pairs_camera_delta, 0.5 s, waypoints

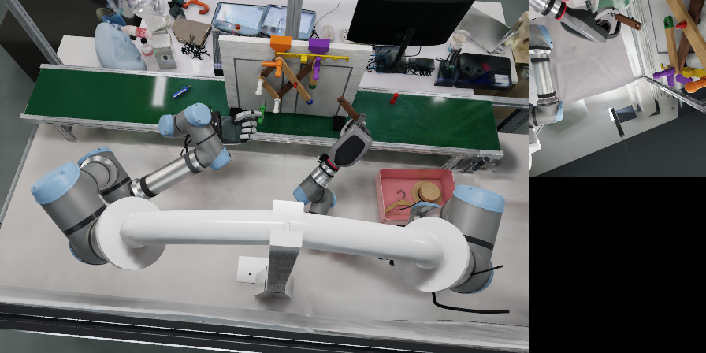R 354 -226 1462, 5 -89 45, 67 -30 -68, 25, tips -35 109 199, -34 150 200, -24 122 123, -46 121 109, -64 115 91. L -12 -236 1442, 77 -62 -11, 34 26 91, 14, tips 40 114 192, 37 143 194, 26 121 119, 47 120 105, 66 113 87. Camera 1623, 0 -40 -92

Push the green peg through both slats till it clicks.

R: position x=-51 y=-53 z=+1 rotation rx=+13.0 ry=+9.4 rz=-20.4 grip=-25 thumb thumb_x=+0 thumb_y=+0 thumb_z=+0 index index_x=+0 index_y=+0 index_z=+0 middle middle_x=+0 middle_y=+0 middle_z=+0 little little_x=+0 little_y=+0 little_z=+0 | L: position x=+150 y=+3 z=-44 rotation rx=-13.4 ry=+32.4 rz=-15.0 grip=-14 thumb thumb_x=+0 thumb_y=+0 thumb_z=+0 index index_x=+0 index_y=+0 index_z=+0
